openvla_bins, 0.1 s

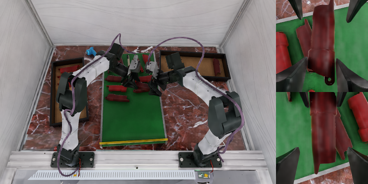R 71 -28 979, -74 16 65, 26 -83 50, 73. L -3 -45 988, 85 43 30, -24 82 -52, 40. Camera 952, 1 -51 -86

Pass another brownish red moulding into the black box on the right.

129 128 130 122 130 128 165 128 128 129 128 128 128 46
